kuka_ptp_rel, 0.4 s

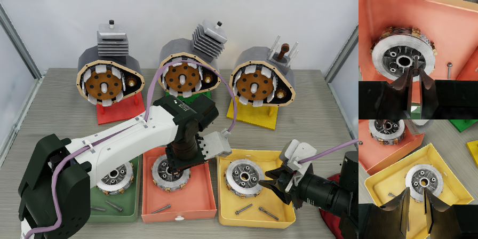R joints -2 48 30 -17 -45 -35, 254 -203 157, 60 69 -41, 79 -59 15, 18. L joints -45 126 108 -64 4 30, 313 6 71, 4 -16 -99, -97 -26 0, 10. Camera 4 0 709, 60 1 -80, 2 -100 0

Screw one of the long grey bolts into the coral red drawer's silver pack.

R: GRIP(18.0)
L: PTP_REL {A1 -0.23, A2 -0.01, A3 0.98, A4 -1.01, A5 0.12, A6 -0.02}
L: GRIP(23.2)
